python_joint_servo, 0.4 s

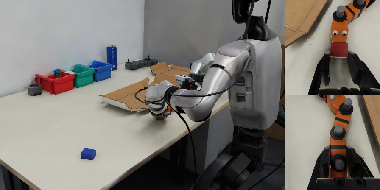R joints -44 -39 46 -17 20 53 39, 256 -4 16, 10 63 -77, 99 -16 0, 28. L joints -12 56 -15 -16 -19 33 -50, 256 137 17, 29 -63 -72, -91 -42 0, 29. Camera -319 966 478, 58 -73 -35, -78 -62 0
right.servo_j([-0.770, -0.677, 0.805, -0.289, 0.352, 0.925, 0.689])
right.gripper.move(0.028)
left.servo_j([-0.203, 0.974, -0.269, -0.283, -0.329, 0.574, -0.866])
left.gripper.move(0.029)

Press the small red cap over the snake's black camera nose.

right.servo_j([-0.772, -0.674, 0.814, -0.280, 0.354, 0.927, 0.697])
right.gripper.move(0.000)
left.servo_j([-0.195, 0.975, -0.266, -0.278, -0.335, 0.549, -0.875])
left.gripper.move(0.000)
